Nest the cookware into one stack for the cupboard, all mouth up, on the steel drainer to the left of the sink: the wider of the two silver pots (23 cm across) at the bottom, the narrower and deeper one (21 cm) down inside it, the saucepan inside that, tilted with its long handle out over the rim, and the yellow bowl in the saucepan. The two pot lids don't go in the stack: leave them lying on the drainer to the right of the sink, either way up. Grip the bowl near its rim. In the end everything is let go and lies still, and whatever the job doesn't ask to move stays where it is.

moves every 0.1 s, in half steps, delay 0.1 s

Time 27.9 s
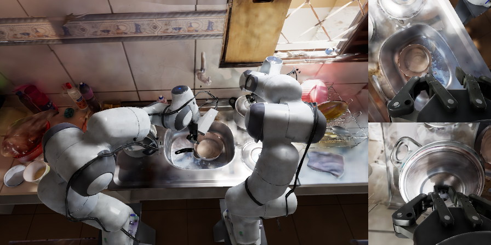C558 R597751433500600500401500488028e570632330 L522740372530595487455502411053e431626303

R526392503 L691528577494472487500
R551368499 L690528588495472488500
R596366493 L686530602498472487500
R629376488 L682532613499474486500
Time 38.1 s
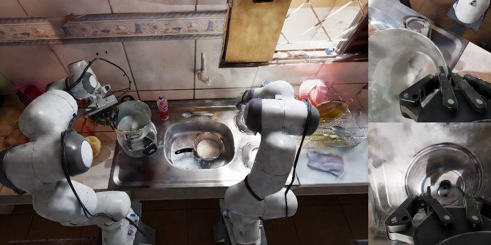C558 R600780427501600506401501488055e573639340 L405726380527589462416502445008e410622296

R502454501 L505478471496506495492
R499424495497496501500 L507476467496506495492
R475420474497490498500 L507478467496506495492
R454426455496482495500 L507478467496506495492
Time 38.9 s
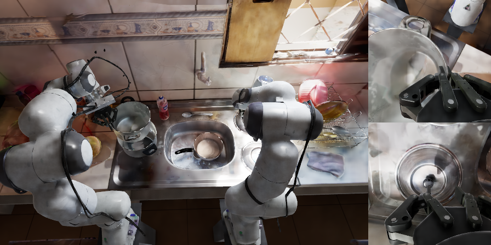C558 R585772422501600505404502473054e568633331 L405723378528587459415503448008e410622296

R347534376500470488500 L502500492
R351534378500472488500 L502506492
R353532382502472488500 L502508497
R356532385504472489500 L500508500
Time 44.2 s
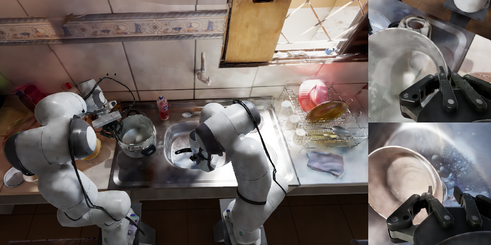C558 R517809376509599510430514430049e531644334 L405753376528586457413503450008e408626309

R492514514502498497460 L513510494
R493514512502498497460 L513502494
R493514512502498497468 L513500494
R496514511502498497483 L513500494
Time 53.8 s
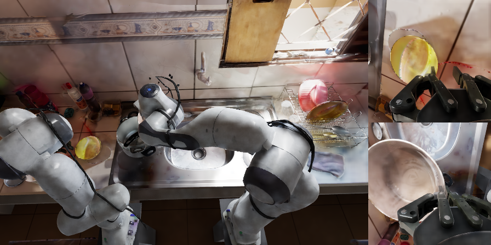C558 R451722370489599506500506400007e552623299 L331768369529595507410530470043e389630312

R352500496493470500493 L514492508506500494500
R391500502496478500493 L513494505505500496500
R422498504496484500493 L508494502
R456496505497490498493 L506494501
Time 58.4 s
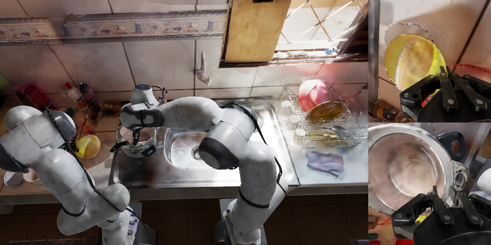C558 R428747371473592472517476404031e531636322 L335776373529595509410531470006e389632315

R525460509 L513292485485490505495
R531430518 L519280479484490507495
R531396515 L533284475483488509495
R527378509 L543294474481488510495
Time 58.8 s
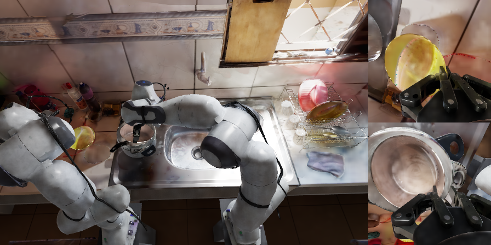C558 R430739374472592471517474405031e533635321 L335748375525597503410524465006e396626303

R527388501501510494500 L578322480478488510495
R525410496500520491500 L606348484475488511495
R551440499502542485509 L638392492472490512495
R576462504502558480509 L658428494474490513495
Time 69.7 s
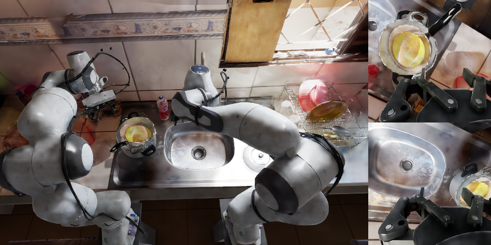C558 R493719383480598493407479471079e565620288 L397720390510596474414495449080e411622294

hold
hold
hold
hold
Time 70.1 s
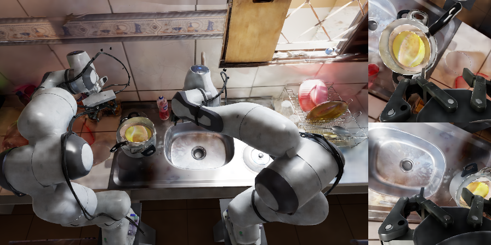C558 R493719383480598493407479471079e565620288 L397720390510596474414495449080e411622294

done
